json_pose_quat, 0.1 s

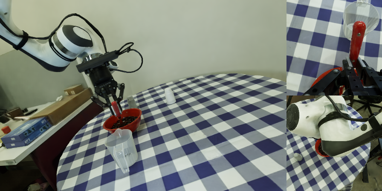R 529 39 119, -36 -42 -83, -74 67 -2, 14. Camera 127 -376 326, 77 56 -31, 47 -83 -31
{"arm": {"position": [0.529, 0.039, 0.119], "rotation": [0.259, 0.385, -0.877, 0.126], "gripper": 0.014}}

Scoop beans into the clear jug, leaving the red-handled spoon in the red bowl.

{"arm": {"position": [0.549, 0.059, 0.109], "rotation": [0.264, 0.370, -0.884, 0.112], "gripper": 0.000}}
